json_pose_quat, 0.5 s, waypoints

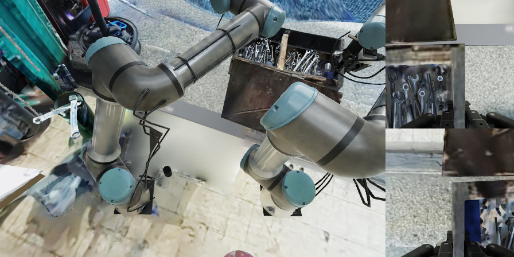R 418 -508 320, 1 0 -100, 32 95 0, 15. L 549 -130 316, 1 0 -100, 35 94 0, 15. Camera -169 49 977, 46 1 -89, 1 -100 0
{"right": {"position": [0.418, -0.508, 0.320], "rotation": [0.007, 0.160, 0.987, 0.000], "gripper": 0.015}, "left": {"position": [0.549, -0.130, 0.316], "rotation": [0.007, 0.178, 0.984, 0.001], "gripper": 0.015}}

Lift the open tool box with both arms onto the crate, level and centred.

{"right": {"position": [0.416, -0.521, 0.314], "rotation": [0.011, 0.160, 0.987, -0.004], "gripper": 0.000}, "left": {"position": [0.547, -0.142, 0.311], "rotation": [0.010, 0.177, 0.984, -0.002], "gripper": 0.000}}
